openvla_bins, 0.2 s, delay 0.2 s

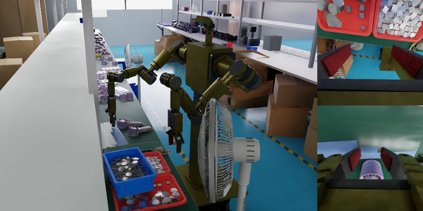R -326 128 2114, -2 94 34, -34 -33 88, 47. L 82 219 1511, 1 95 33, -36 -30 88, 83. Camera 891, 0 -94 -34

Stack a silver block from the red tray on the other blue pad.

127 127 129 128 128 128 149 128 128 128 128 128 128 255
